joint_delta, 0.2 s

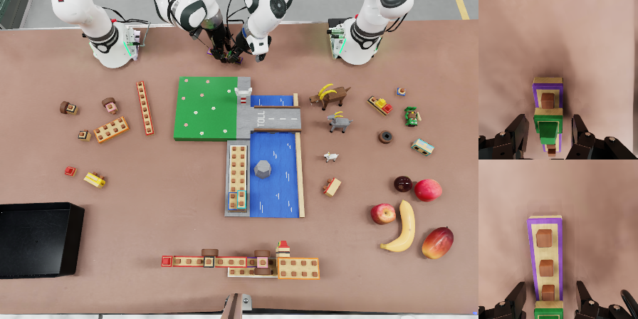R joints 95 19 -13 -145 -55 178 -110, 7 -37 16, 9 25 -96, -94 35 0, 62. L joints -96 22 3 -133 -112 169 -53, 17 -15 30, -18 -47 -87, 94 -35 -1, 60. Camera 855 34 1047, -33 -1 -94, 0 100 -2

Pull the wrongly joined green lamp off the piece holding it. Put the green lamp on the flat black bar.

R499496501494501497498500 L500500500500500500500499
